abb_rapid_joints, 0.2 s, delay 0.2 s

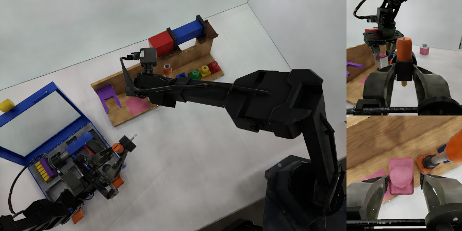R joints 28 36 -3 -31 46 77, 496 -102 82, 37 -21 -90, -49 -87 0, 50. L joints 0 41 42 73 -91 -8, 341 86 143, 29 -96 4, -96 -29 0, 26. Camera 153 15 763, 31 -17 -94, -51 -86 -1
T_ROB_R: MoveAbsJ [27.7,36.5,-3.4,-30.9,46.5,76.8], vmax, fine, tool0;
T_ROB_R: g_MoveTo 49.9;
T_ROB_L: MoveAbsJ [-0.1,41.2,42.0,73.3,-91.4,-7.7], vmax, fine, tool0;
T_ROB_L: g_MoveTo 25.9;

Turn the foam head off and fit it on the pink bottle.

T_ROB_R: MoveAbsJ [26.7,30.3,1.4,-28.1,42.9,73.6], vmax, fine, tool0;
T_ROB_R: g_MoveTo 50.2;
T_ROB_L: g_MoveTo 0.0;
